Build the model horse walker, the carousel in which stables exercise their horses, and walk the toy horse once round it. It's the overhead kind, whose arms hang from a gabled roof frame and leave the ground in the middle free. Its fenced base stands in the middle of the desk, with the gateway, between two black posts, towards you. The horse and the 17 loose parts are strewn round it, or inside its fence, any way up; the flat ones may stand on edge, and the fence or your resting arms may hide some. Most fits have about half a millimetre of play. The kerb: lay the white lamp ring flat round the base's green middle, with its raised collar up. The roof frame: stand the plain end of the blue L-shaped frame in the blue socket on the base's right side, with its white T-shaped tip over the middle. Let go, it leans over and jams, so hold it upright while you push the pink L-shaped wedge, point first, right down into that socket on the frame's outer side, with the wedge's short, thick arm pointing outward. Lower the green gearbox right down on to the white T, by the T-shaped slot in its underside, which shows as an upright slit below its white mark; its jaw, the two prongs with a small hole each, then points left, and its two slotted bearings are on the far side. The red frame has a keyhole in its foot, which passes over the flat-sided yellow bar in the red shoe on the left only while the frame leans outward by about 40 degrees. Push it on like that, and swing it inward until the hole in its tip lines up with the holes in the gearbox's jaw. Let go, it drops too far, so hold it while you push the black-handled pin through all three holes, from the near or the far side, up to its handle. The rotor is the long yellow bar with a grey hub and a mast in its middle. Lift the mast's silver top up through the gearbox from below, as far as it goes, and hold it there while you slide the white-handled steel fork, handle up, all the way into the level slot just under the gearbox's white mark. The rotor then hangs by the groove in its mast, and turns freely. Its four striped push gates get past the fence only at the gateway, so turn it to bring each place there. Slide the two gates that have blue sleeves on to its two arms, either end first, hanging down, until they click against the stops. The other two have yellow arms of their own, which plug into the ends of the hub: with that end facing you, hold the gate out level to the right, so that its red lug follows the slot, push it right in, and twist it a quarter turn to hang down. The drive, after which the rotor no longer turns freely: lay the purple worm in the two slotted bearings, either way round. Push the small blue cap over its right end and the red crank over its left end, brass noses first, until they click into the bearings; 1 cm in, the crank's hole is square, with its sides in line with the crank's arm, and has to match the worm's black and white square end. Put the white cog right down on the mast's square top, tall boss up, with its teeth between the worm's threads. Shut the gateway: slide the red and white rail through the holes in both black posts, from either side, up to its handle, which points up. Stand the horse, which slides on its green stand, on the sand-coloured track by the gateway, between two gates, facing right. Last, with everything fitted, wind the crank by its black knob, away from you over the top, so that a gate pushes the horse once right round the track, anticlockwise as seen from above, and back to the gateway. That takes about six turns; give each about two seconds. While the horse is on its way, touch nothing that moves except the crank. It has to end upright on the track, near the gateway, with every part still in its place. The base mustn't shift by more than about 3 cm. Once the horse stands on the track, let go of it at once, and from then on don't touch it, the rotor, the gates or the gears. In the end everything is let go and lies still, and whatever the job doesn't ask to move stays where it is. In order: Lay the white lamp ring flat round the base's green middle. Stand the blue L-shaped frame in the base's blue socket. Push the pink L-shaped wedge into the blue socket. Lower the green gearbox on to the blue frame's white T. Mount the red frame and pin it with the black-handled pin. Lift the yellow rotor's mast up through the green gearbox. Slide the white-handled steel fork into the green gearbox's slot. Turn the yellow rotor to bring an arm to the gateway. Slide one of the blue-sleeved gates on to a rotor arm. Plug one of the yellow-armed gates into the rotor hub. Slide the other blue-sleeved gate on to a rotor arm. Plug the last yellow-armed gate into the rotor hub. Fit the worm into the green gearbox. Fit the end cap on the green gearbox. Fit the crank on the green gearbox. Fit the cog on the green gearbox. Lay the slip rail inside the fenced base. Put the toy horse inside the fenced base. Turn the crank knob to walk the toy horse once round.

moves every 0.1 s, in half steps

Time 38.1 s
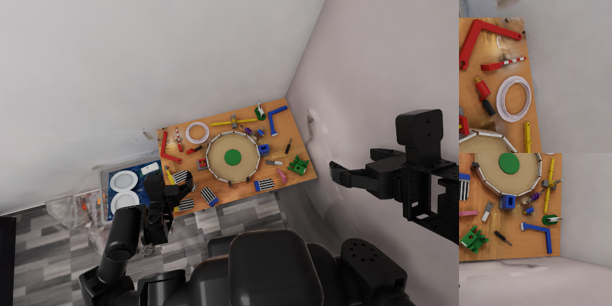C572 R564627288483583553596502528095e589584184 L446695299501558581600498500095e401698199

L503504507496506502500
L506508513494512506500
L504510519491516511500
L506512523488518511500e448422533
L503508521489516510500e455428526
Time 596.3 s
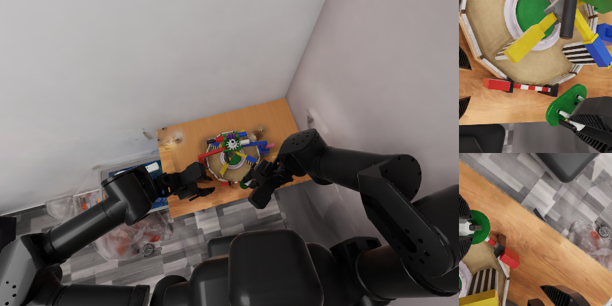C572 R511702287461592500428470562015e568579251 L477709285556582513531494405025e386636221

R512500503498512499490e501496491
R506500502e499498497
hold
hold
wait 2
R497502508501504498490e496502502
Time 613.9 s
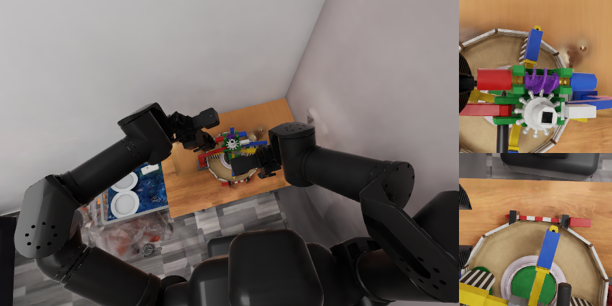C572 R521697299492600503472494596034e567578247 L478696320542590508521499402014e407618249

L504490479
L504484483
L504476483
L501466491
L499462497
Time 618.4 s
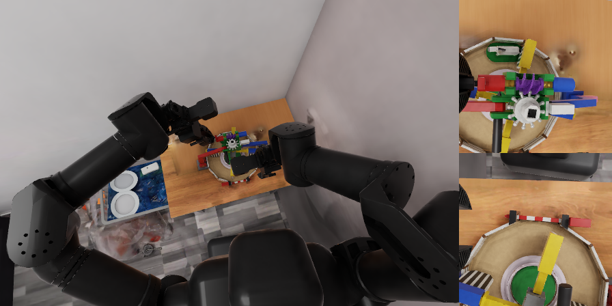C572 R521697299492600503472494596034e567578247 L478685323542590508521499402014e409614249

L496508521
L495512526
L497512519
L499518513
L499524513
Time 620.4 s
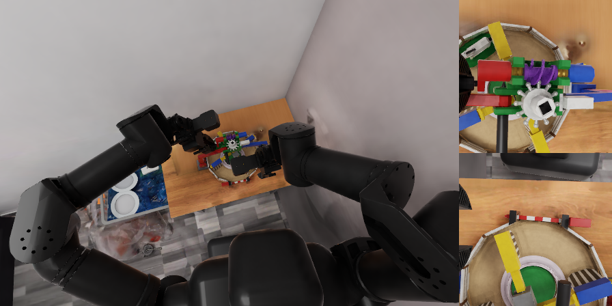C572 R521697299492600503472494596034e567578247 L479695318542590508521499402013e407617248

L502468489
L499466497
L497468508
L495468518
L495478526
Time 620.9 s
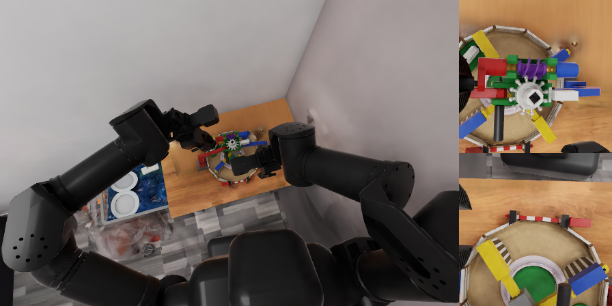C572 R521697299492600503472494596034e567578247 L479686319542590508521498402014e408614247

L495484530
L496492521
L496500521
L495506526
L496506521
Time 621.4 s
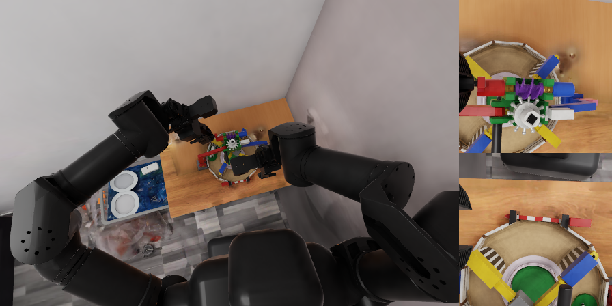C572 R521697299492600503472494596034e567578247 L477685324542590508521499402014e410614249

L495514518
L497520519
L497518515
L499522509
L500528507
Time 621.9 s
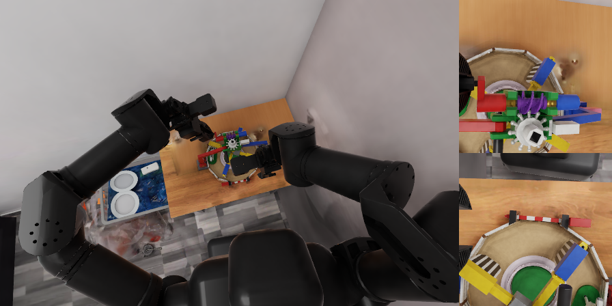C572 R521697299492600503472494596034e567578247 L477689328542590508521499402014e411616252

L500524504
L502522497
L503526492
L502524489
L504520483
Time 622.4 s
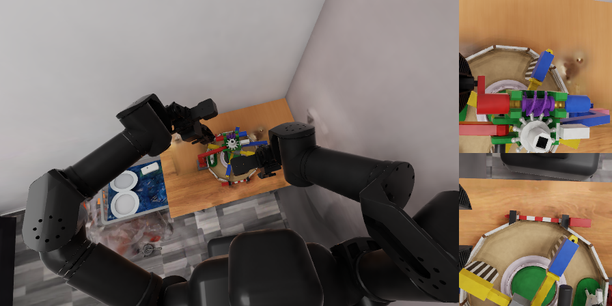C572 R521697299492600503472494596034e567578247 L477694327542590509521500402013e410618252

L505518477
L505516477
L506508475
L507504471
L506502475
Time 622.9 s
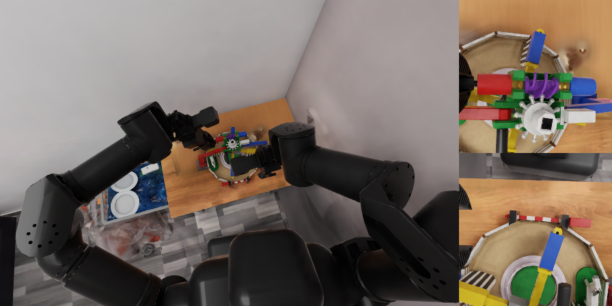C572 R521697299492600503472494596034e567578247 L478696322542590509522499402013e408618250

L505492477
L506484473
L504476479
L503470488
L499466497
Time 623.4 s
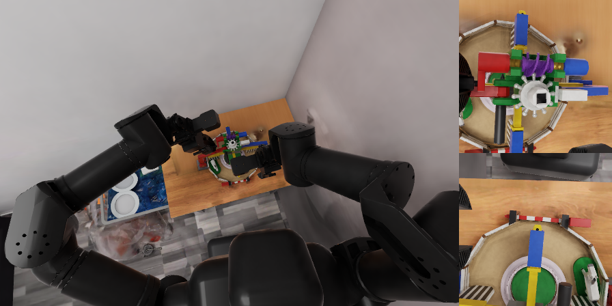C572 R521697299492600503472494596034e567578247 L479691317542590508521499402014e407616247

L497464508
L495470518
L494476527
L493486529
L494492532
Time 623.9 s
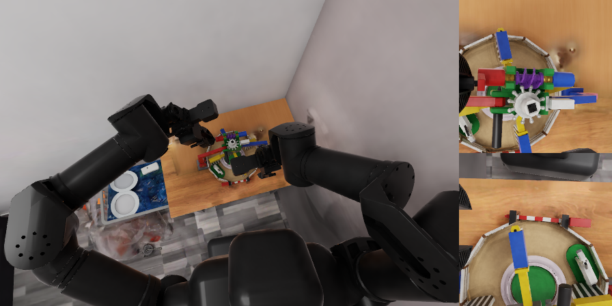C572 R521697299492600503472494596034e567578247 L478685321542590508521499402014e408614248

L496500521
L496508521
L494514525
L495512518
L499518513
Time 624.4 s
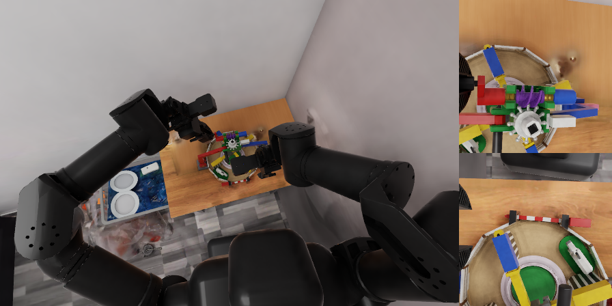C572 R521697299492600503472494596034e567578247 L477686326542590508521499402014e410615251

L497524515
L498522511
L501524503
L501528498
L501524498
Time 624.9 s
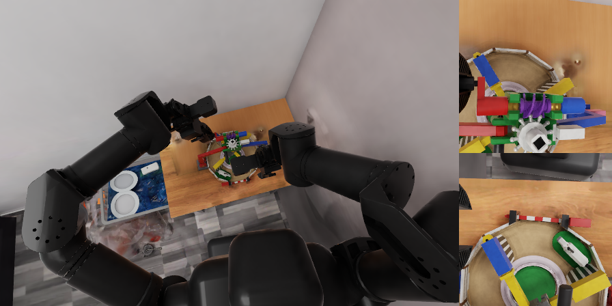C572 R521697299492600503472494596034e567578247 L477692328542590508521499402013e410617252

L502522489
L504522483
L503520485
L504516479
L506512473
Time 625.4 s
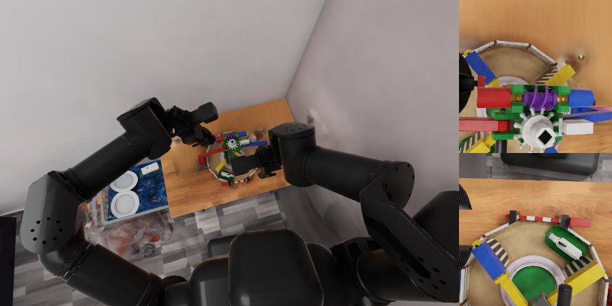C572 R521697299492600503472494596034e567578247 L477695325542590509522500402013e409618251

L506510475
L505500477
L506496473
L505496477
L505486482
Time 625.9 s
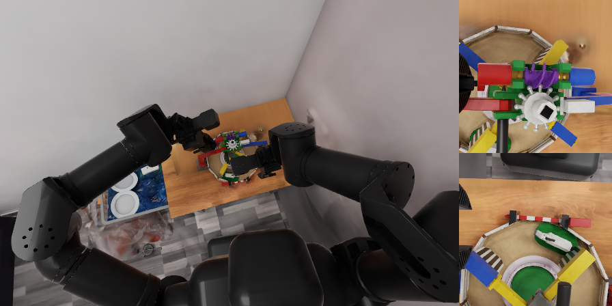C572 R521697299492600503472494596034e567578247 L479695319542590508522499402013e407617249

L504478479
L503470488
L500466496
L497466508
L496468517
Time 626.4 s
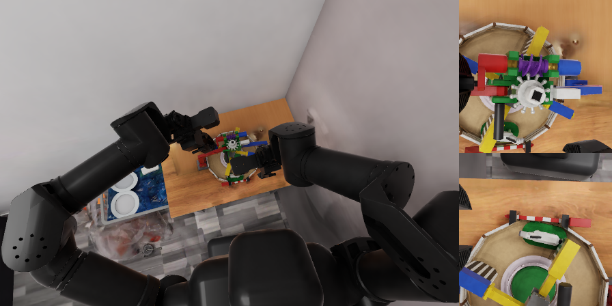C572 R521697299492600503472494596034e567578247 L479688317542590508521498402013e407615247

L495480518
L496490517
L497496512
L498498511
L498498511
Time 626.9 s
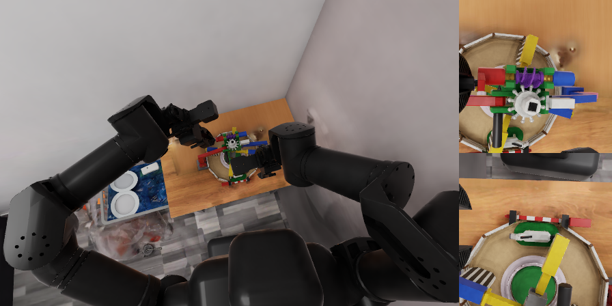C572 R521697299492600503472494596034e567578247 L478685321542590508521499402014e408614247

L499498509
L498500506
L498502506
L497502508
L499504509
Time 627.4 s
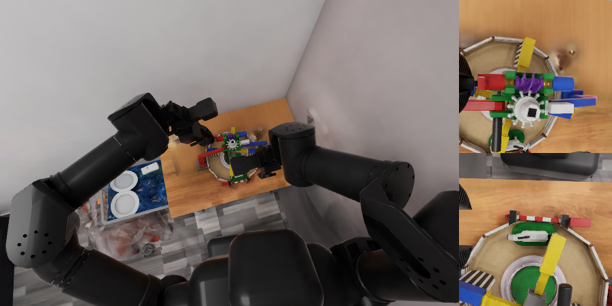C572 R521697299492600503472494596034e567578247 L478685322542590508521499402014e409614248

L499504509
L498504506
L498504506
L497504508
L499506509
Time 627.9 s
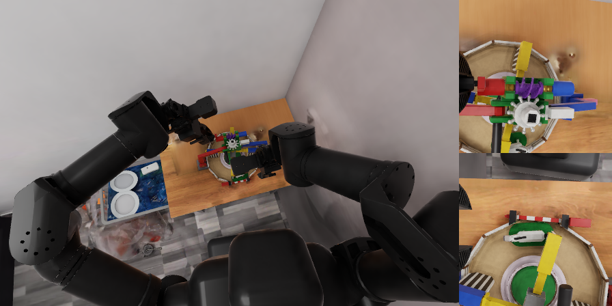C572 R521697299492600503472494596034e567578247 L477685324542590508521499402014e410614249

L499506509
L498504506
L501504503
hold
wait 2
L500502500499502502520
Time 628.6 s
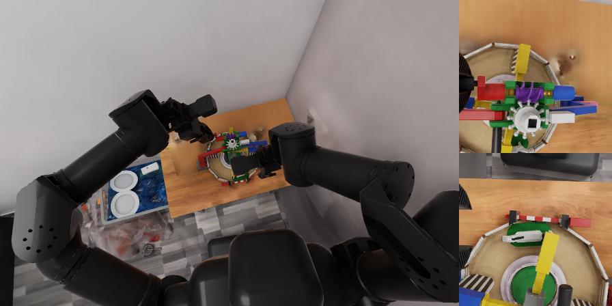C572 R521697299492600503472494596034e567578247 L477685325542590508521499402014e410614250

L500502500499502502520
L500502500500500500516
L497502501500500500507
hold
hold
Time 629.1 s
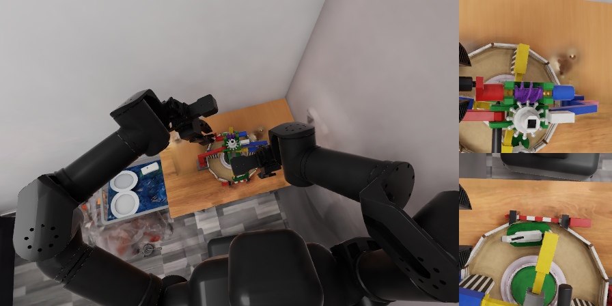C572 R521697299492600503472494596034e567578247 L477686325542591508520499402032e411613250

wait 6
L490468501e501488491
L469398499e503464473
L455338500e505446458
L462356499506496499500e506454461
L486430500e503478481
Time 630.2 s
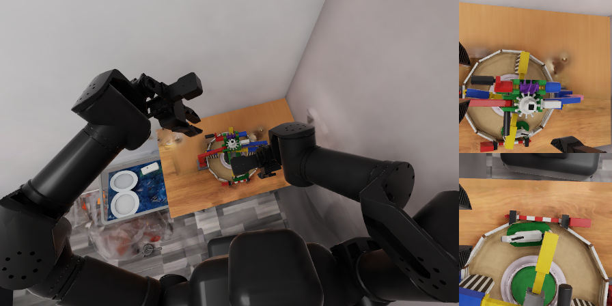C572 R521697299492600503472494596034e567578247 L470661324542590508521499402032e411606244

L496484500
hold
hold
hold
hold
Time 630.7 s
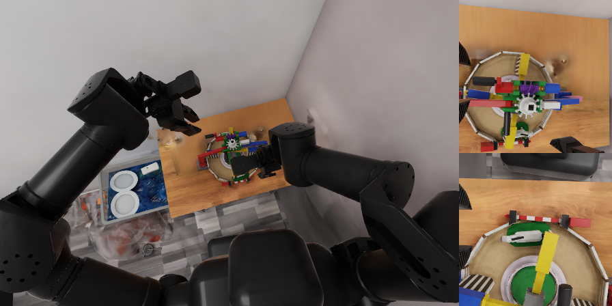C572 R521697299492600503472494596034e567578247 L470660324542590508521499402032e411606243

hold
hold
hold
hold
hold
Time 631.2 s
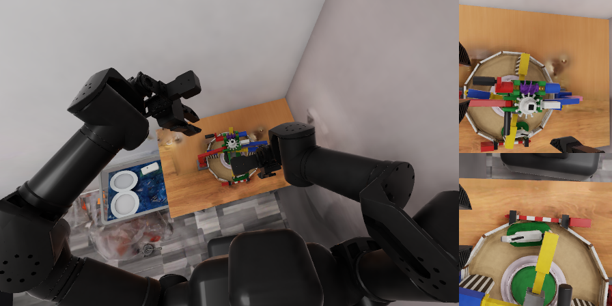C572 R521697299492600503472494596034e567578247 L470660324542590508521499402032e411606243

hold
hold
hold
hold
